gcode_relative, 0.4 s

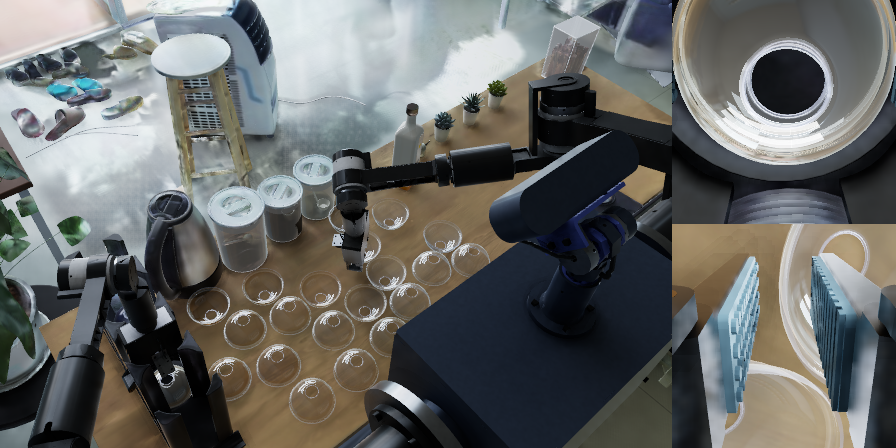R 517 -181 41, 23 -28 -93, 59 -72 36, 19. L 505 320 55, 1 3 -100, 6 100 3, 74. Camera -120 393 1114, 53 -42 -74, -62 -79 0

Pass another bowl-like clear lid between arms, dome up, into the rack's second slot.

T1 G91 G1 X0.5 Y-0.7 Z-1.2 A0.0 B0.0 C0.0 S19.4
T2 G91 G1 X0.1 Y0.0 Z-2.1 A0.0 B0.0 C0.0 S74.5
